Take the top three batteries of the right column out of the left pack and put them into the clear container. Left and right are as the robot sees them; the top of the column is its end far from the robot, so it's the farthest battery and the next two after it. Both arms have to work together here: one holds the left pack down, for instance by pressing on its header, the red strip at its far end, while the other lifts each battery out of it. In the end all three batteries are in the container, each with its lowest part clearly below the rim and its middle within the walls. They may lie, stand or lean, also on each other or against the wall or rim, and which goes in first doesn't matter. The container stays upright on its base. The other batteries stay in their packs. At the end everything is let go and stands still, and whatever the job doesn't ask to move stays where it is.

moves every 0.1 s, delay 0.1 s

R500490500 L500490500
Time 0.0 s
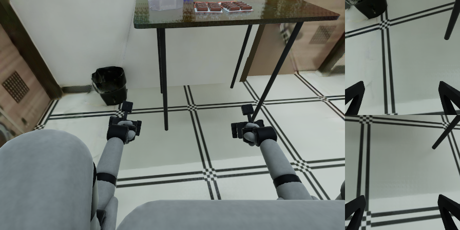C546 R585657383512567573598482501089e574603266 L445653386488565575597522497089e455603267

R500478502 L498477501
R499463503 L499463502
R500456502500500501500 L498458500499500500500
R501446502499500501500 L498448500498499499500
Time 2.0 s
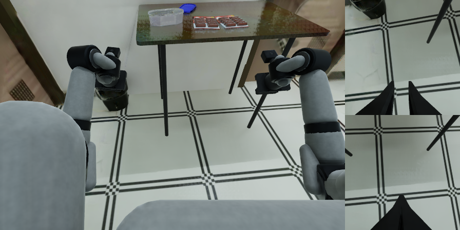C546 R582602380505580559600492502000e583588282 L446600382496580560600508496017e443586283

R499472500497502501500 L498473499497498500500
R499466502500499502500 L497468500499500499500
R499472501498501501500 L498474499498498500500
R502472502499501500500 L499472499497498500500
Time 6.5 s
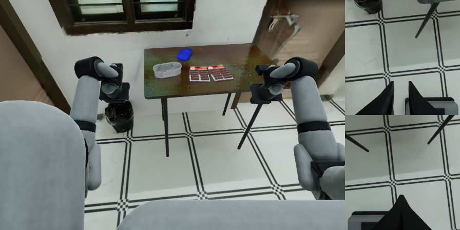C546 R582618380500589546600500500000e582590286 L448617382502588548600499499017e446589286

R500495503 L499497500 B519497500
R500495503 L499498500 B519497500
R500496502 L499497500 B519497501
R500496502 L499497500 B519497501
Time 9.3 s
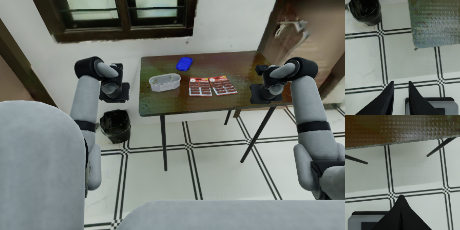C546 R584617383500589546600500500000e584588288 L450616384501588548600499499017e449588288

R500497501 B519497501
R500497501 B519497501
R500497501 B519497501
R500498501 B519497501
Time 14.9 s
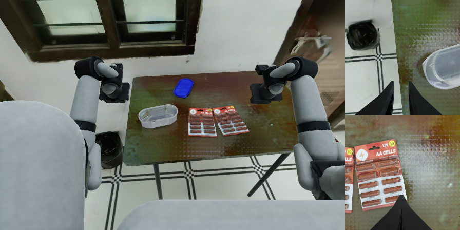C545 R583613383500588547600500499000e581584289 L449612386502588548600499498017e446584290

B519497500
B519497500
B519497501
B519497501
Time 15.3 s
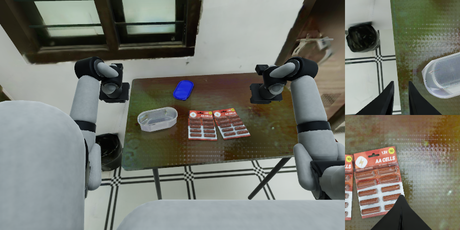C546 R581615383499588547600500501000e582587288 L447614382501588548600499500017e447586287

B519497501
B519497501
B520497501
B520497501
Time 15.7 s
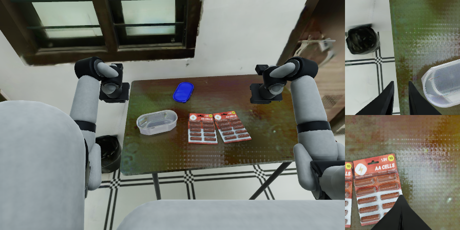C546 R583616382500588547600500500000e583588288 L449615383501588548600499499017e448587288

B520497501
B519497501
B519497500
B519497500
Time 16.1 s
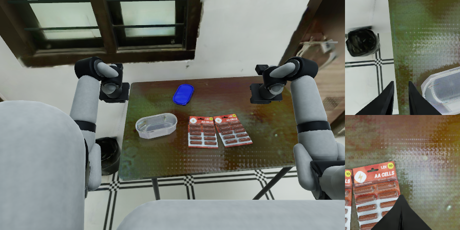C546 R582616382500588547600500500000e582588288 L448615384501588548600499499017e447587288

B519497501
B519496501
B519496501
B519496501
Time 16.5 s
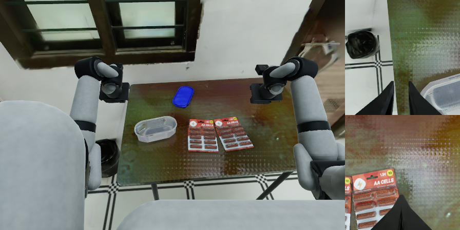C545 R583614381501588547600500498000e581585287 L449613385502588548600499497017e445585290

B519497501
B519497501
B519497500
B519497500
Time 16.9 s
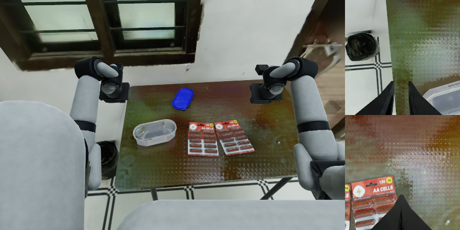C546 R584615382500588547600500500000e584587287 L450614383501588548600499499017e448586287

B519497501
B519497501
B515498500
B510498500
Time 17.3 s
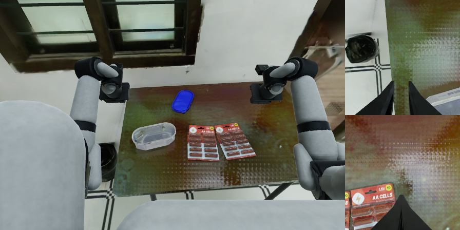C546 R583615381500588547600500500000e583587286 L449615382501588548600499499017e448587286

B505499500
hold
hold
hold
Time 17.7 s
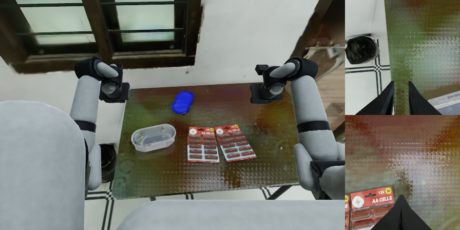C546 R584615380500588547600500500000e584587285 L450614382502588548600499499017e449587286

R495502498500499500500 L511501498499501500500
R490505496 L522502495499502500500
R485508495500495502500 L534503493500508500500
R483510493499492503500 L540503490500513500500
R491505495500494502500e503502494 L526501494500510499500
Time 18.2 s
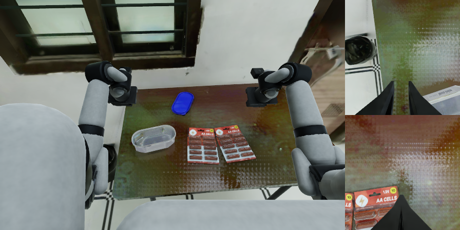C546 R577620380496588547600502505000e581590284 L459619381505588547599501489017e447590287

R492506495499493503500e506501495 L522502494500512499500
R486509493498490505500 L528502494500518499500
R487509492499488504500 L532502493500521499500
R490507494500488504500 L526497495501520500500e475478502
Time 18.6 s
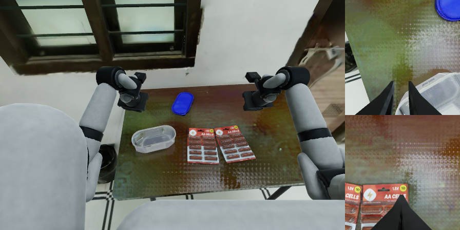C546 R573624378486588546598507517000e586589282 L469622378516589543595499467017e441587286

R489507494499488504500 L527497495501520500500e477475504
R490507493499488504500 L528499495501520501500
R490505495499489504500 L526499495501519501500
R491505495499489504500 L524499496501519500500
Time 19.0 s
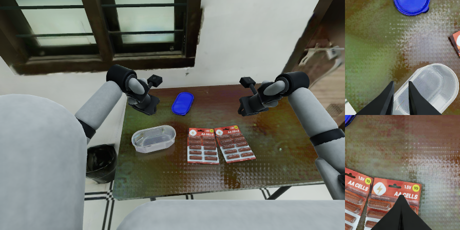C546 R567628376473587542594513533000e594584280 L483622374528588537581499442017e433577287

R490506495499488504500e520477501 L524500496500519500500e490467511
R492506495499488503500e518477501 L524500496500520501500e494469512
R494505496499489503500 L525499497501520501500
R492505497500489503500 L526499496501519500500
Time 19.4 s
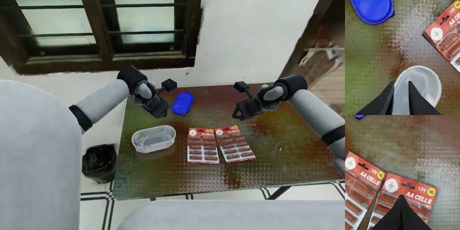C546 R562631374461585535586520548000e599577280 L493624371537589528562500421017e431567291

R490507496500489504500 L527502494500519500500
R491508496499489504500 L528503495500520500500
R493507497499489504500 L530503495500521500500
R491506498500488504500 L532503494500521499500
